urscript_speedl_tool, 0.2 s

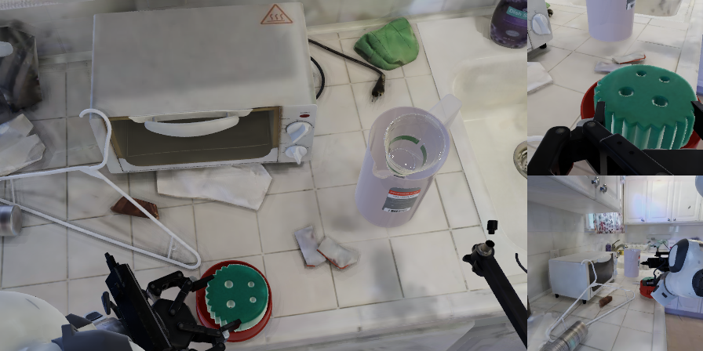R -61 995 295, 80 36 49, 52 -1 -85, 78. Camera 1076, 0 89 46, 100 0 0

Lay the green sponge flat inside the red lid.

speedl(in_tool([-0.001, 0.004, 0.002, 0.02, 0.03, 0.01]), a=5)
rq_move(80)
